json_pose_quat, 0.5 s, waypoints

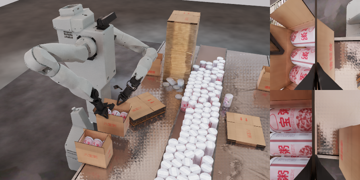R 267 -373 243, 39 12 -91, 5 -99 -11, 3. L 288 -224 259, -47 -49 -73, -6 85 -52, 3. Camera 889 -1514 1353, -28 78 -56, 94 34 0
{"right": {"position": [0.267, -0.373, 0.243], "rotation": [0.061, -0.978, -0.011, -0.200], "gripper": 0.003}, "left": {"position": [0.288, -0.224, 0.259], "rotation": [0.244, -0.038, -0.930, 0.271], "gripper": 0.003}}

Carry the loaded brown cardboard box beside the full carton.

{"right": {"position": [0.263, -0.429, 0.217], "rotation": [0.052, -0.977, -0.010, -0.208], "gripper": 0.000}, "left": {"position": [0.282, -0.279, 0.217], "rotation": [0.242, -0.051, -0.932, 0.263], "gripper": 0.000}}
